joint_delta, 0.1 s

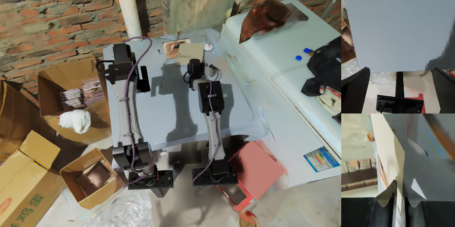R joints 5 150 103 26 18 87, 688 -109 724, 91 -24 -34, -37 -8 -92, 8. L joints 8 86 101 -75 0 0, 312 191 979, 51 7 -86, 13 -99 0, 85. Camera -160 48 1639, 48 -1 -88, -5 -100 -2

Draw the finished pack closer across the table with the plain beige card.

R500429401558498507492 L500500500500500500501
